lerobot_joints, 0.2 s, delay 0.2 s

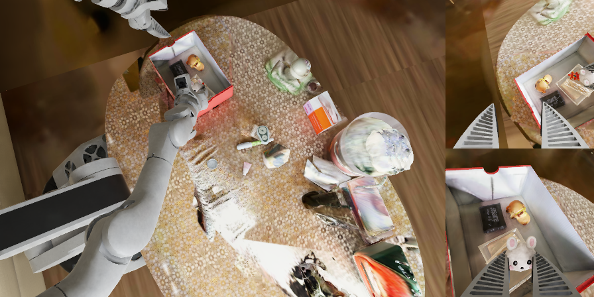R joints -6 6 -80 -42 20 -27 15, 532 219 77, 32 49 -81, 94 -28 21, 40. L joints -50 79 129 -111 -90 42 25, 518 411 242, 42 11 -90, -34 -90 -26, 75. Camera 432 -170 1118, 8 14 -99, 90 -44 1
{"right_j1.pos": -6.4, "right_j2.pos": 5.6, "right_j3.pos": -79.9, "right_j4.pos": -42.4, "right_j5.pos": 20.4, "right_j6.pos": -26.8, "right_j7.pos": 14.7, "right_grip.pos": 33, "left_j1.pos": -50.1, "left_j2.pos": 79.3, "left_j3.pos": 128.7, "left_j4.pos": -111.0, "left_j5.pos": -90.3, "left_j6.pos": 41.5, "left_j7.pos": 25.2, "left_grip.pos": 62}

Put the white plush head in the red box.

{"right_j1.pos": -6.5, "right_j2.pos": 5.4, "right_j3.pos": -79.9, "right_j4.pos": -43.0, "right_j5.pos": 20.3, "right_j6.pos": -26.9, "right_j7.pos": 14.8, "right_grip.pos": 45, "left_j1.pos": -50.1, "left_j2.pos": 79.3, "left_j3.pos": 128.7, "left_j4.pos": -111.0, "left_j5.pos": -90.3, "left_j6.pos": 41.5, "left_j7.pos": 25.2, "left_grip.pos": 64}
